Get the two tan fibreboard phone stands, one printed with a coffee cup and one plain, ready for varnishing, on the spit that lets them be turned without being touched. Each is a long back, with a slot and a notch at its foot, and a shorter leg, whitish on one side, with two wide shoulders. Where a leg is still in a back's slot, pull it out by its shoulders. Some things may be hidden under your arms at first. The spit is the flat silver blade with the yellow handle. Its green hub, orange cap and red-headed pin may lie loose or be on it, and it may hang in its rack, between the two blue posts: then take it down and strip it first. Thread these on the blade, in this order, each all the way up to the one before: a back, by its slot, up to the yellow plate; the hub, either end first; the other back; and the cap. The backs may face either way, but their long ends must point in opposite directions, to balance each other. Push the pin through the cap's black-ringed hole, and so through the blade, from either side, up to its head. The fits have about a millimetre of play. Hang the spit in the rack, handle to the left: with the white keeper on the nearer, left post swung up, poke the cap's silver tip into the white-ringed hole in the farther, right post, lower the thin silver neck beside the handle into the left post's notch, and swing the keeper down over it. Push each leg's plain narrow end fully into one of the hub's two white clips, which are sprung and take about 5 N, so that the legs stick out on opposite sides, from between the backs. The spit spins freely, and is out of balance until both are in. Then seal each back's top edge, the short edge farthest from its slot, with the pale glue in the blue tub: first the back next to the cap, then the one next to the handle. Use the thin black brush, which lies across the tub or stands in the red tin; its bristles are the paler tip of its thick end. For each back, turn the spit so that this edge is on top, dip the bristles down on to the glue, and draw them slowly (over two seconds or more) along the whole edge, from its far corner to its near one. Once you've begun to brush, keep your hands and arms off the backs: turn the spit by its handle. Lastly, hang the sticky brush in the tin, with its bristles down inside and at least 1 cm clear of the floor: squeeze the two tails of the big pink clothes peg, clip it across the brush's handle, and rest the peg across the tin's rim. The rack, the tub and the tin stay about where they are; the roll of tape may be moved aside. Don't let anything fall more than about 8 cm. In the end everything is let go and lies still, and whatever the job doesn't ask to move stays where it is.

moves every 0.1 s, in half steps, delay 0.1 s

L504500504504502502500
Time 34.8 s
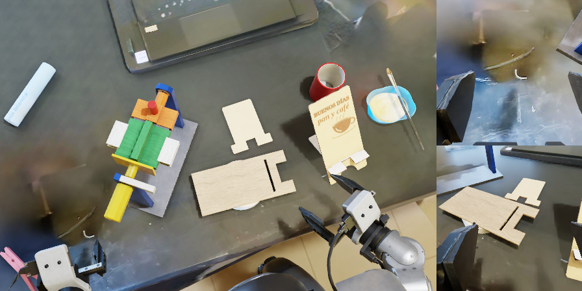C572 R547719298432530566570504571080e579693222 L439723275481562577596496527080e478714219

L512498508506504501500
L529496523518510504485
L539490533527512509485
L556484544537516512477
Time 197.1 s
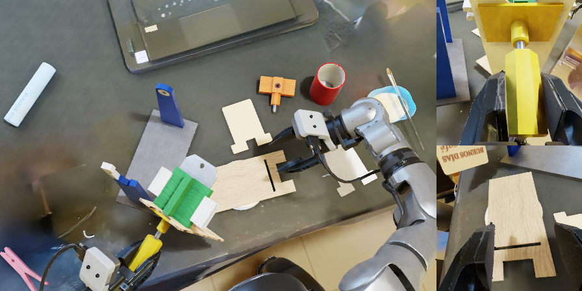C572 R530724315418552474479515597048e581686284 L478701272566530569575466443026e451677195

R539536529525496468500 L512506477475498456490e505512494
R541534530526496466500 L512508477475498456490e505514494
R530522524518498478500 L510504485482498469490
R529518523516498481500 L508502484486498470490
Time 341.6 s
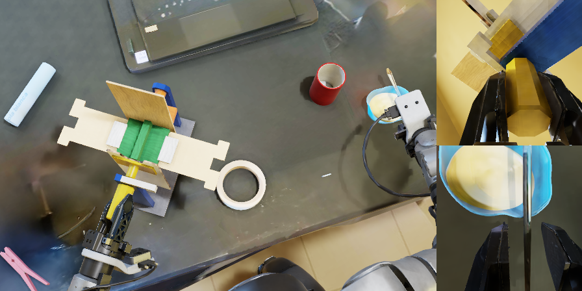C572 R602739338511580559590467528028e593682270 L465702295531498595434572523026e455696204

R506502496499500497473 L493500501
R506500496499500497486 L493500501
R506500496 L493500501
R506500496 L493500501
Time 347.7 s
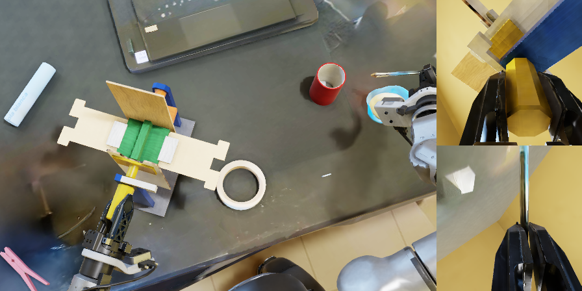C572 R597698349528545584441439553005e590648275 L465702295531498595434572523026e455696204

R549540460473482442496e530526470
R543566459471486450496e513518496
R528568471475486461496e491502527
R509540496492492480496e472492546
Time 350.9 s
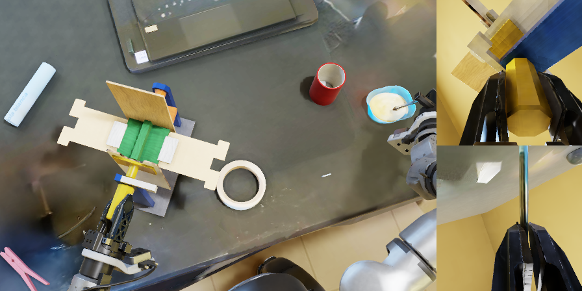C572 R604712344532546583419469549005e585653284 L465702295531498595434572523026e455696204

R501508503
R499508502e506512496
R502508501e510514494
R494502508
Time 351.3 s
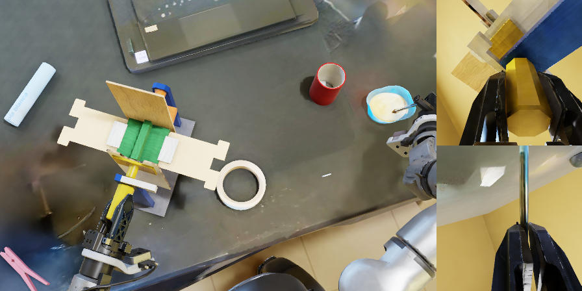C572 R606715343534545583419469550005e585655285 L465702295531498595434572523026e455696204

R488504510
R488506505
R495508502
R498510499
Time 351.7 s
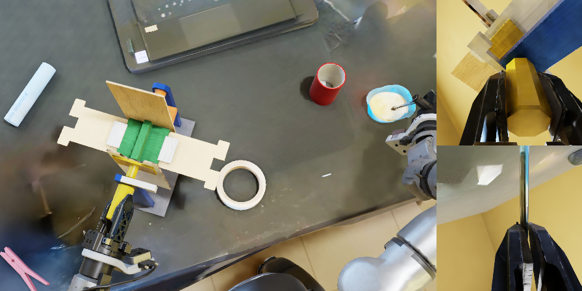C572 R604715345533544584419468549005e585656285 L465702295531498595434572523026e455696204

R498510499
R500500500500500500496
hold
hold
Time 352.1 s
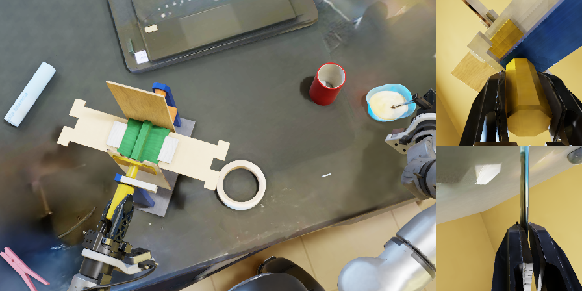C572 R604715345533543584419468549005e585656285 L465702295531498595434572523026e455696204

hold
R501490498
R500478500
R497444496
R496420494
R495408479
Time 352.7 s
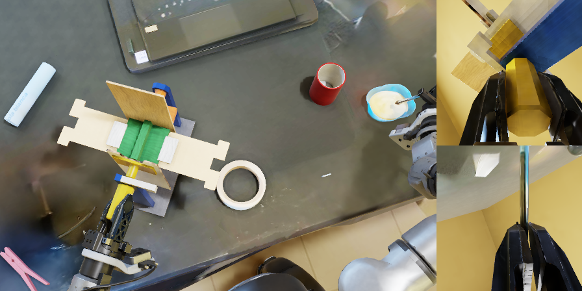C572 R606704345535542584421465551005e589652278 L465702295531498595434572523026e455696204

R487416471495492497496
R479432480497488496496e513472435
R473446496499488497496e499472466
R470466512503490499496
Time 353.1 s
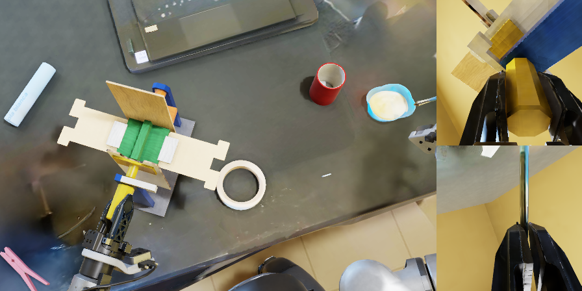C572 R608695339536545582420469552005e594647264 L465702295531498595434572523026e455696204

R476470517509494504496
R487488509
R490492506
R492492507
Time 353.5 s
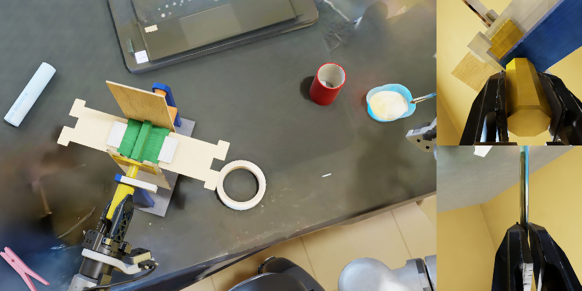C572 R605692339534545583419469550005e593645263 L465702295531498595434572523026e455696204

R495490506
R495490506
R495490506
R495490506
R495492506
R496494504
R496494504
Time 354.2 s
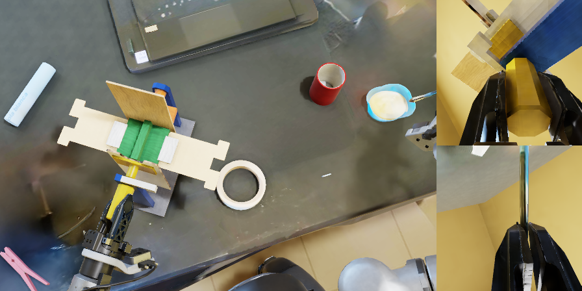C572 R605692340533544584419468549005e593645263 L465702295531498595434572523026e455696204

R496496503
R496496503
R496496503
R498496504
R498496504
R498496504
R498496504
R498496504
R498496504
R498496504
R498496504
R498496504
R498496504
R496496504e499500502
R488494510500496500496e498498504
R479492516499492502496e496498507
R467492521498488504496e496498512
R454490529499486506496e495498515
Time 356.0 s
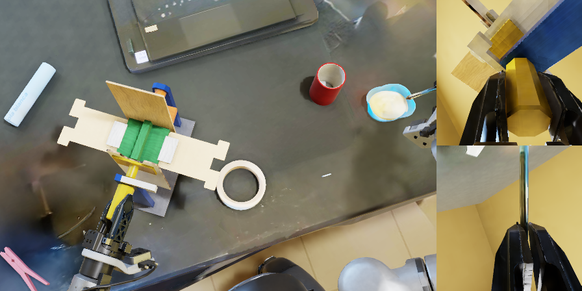C572 R603691341530544584417468546005e593645264 L465702295531498595434572523026e455696204

R440488535498482508496e493498519
R429486538497478510496e493498523
R418484539498474513496e493500523
R404482539497472514496e492502525
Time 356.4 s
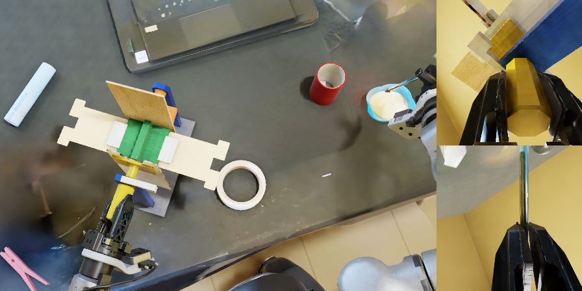C572 R591690348517548586414465537005e592645268 L465702295531498595434572523026e455696204

R393480536497468519496e491502527
R386480530495466520496e488504528
R377476526495466524496e488506528
R368472519496462527496e490510529
